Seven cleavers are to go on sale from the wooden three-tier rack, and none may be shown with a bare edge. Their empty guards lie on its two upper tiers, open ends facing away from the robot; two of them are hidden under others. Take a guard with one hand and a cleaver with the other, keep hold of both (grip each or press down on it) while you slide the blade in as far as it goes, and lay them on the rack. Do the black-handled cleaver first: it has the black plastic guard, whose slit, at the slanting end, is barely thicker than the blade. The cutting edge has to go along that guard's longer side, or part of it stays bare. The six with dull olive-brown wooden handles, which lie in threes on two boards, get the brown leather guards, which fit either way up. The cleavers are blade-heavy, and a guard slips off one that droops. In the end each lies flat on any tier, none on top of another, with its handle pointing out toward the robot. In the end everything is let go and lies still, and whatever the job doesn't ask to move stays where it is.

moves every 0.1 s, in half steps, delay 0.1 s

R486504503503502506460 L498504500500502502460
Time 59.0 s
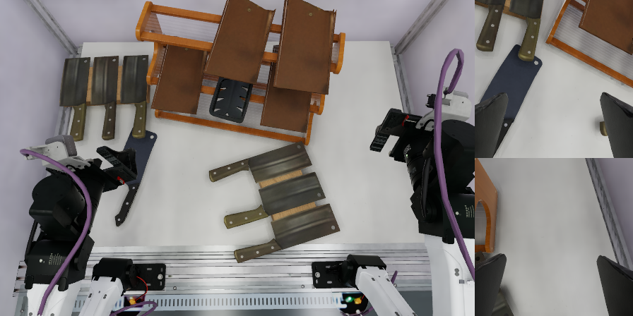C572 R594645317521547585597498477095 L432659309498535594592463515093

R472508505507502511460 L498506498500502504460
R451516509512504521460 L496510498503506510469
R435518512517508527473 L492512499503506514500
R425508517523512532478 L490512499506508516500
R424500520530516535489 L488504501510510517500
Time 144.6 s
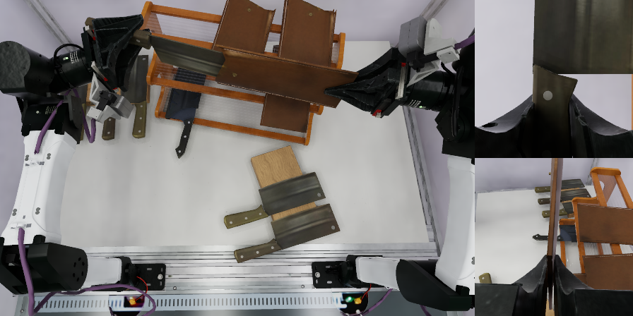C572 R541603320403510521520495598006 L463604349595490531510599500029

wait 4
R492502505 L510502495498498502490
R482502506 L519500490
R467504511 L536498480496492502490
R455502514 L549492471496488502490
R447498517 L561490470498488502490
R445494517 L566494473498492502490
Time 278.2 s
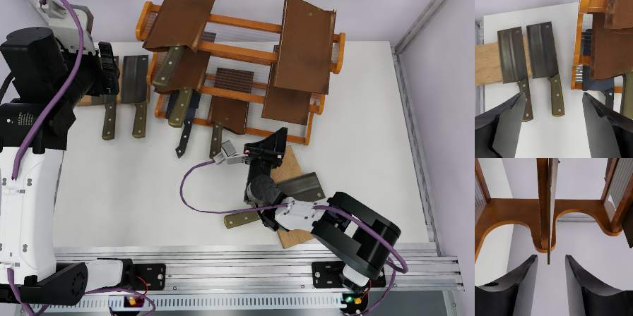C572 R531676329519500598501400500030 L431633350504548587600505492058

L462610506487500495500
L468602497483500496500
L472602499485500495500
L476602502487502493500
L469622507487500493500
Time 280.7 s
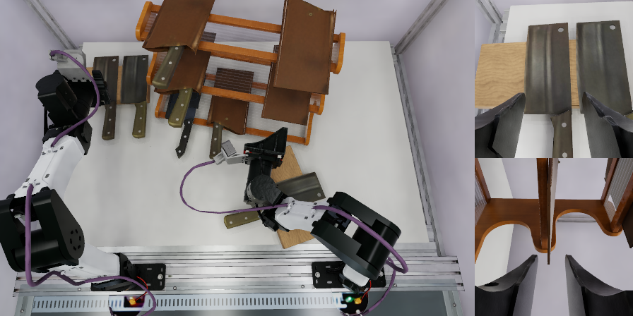C572 R531676329519500598501400500030 L401682371491536593600506507058

L514618462467504487500
L516616460466506485500
L516616458464506485500
L516618456464506485500
L516618454464504485500
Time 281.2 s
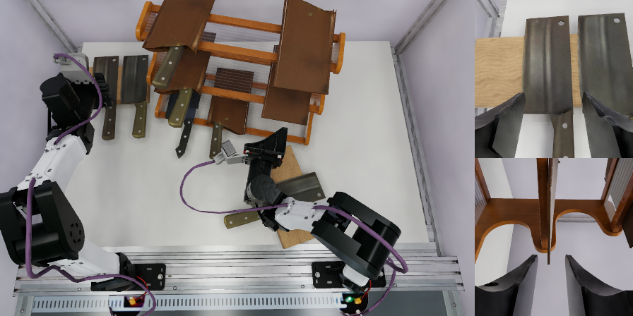C572 R531676329519500598501400500030 L401686371491537593600506507058

L516616454464504485500
L516610454464504485500
L516606454467504487500
L515602452467504487500
L515600452467504487500
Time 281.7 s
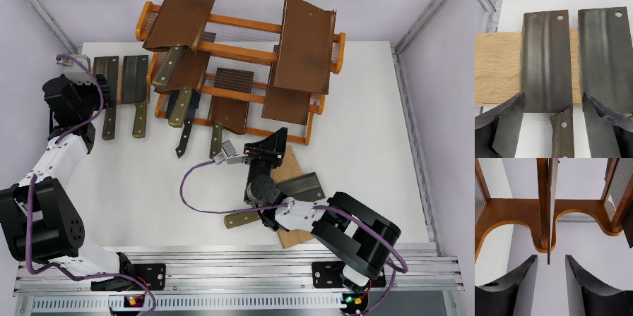C572 R531676329519500598501400500030 L401688371492538592600506507058

L515600452467504487500
L515600452467504487500
L515600452467504487500
L515600452467504487500
L516594456469504487500
L512576463473504489500
L510544475481502492500
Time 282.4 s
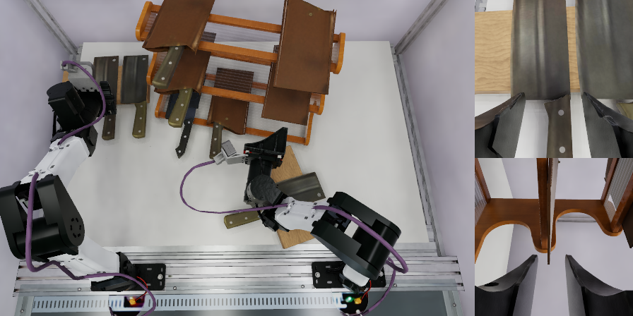C572 R531676329519500598501400500030 L402696368494546589600503505058

L508522483489502495500
L507516485491500495500
L507514485491500495500
L507514487491500495500
L507514487491500495500
L507514487492500497500
L507514487492500497500
L507514487492500497500
L507514487491500495500
L507514487491500495500
L507514487492500497500
L505512489492500497500
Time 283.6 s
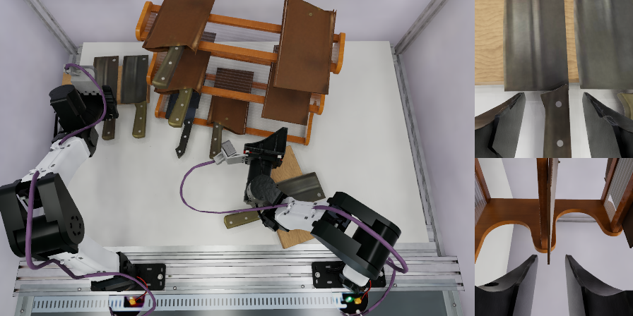C572 R531676329519500598501400500030 L402699367495549587600502505058

L505510489494500497500
L505510489494500497500
L505508489494500497500
L505508489494500497500
L505508489494500497500
L505508491494500497500
L505508491494500497500
